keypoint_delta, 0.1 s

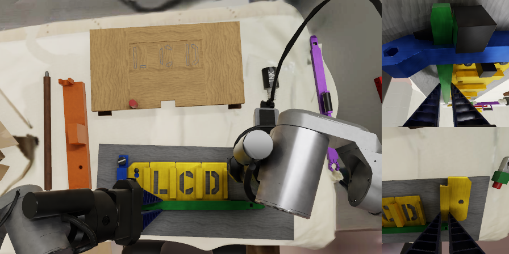R 149 693 -25, 3 100 -1, 100 -3 -6, 13. L -51 734 -96, 54 84 0, 0 0 100, 19. Camera 749, 3 100 10, 100 -3 0

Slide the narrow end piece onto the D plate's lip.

R474501520511499499484500502 L500500500500500481500500519
